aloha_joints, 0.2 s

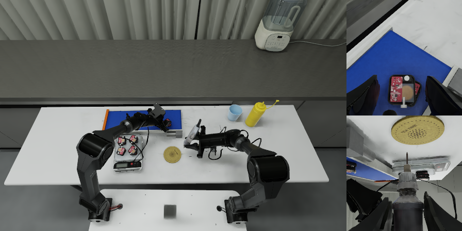R joints 5 91 -40 78 57 51, 267 -87 130, 15 84 -51, -98 18 0, 33. L joints -27 109 -68 -71 18 90, 421 25 98, 50 -54 -68, -78 -62 -7, 50. Camera -133 -25 933, 57 1 -82, 1 -100 0
[-0.476, 1.910, -1.190, -1.238, 0.318, 1.565, 0.51, 0.093, 1.590, -0.694, 1.365, 1.001, 0.883, 0.33]

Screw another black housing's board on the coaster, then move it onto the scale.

[-0.470, 1.898, -1.201, -1.349, 0.318, 1.669, 0.52, 0.093, 1.590, -0.694, 1.365, 1.001, 0.883, 0.08]
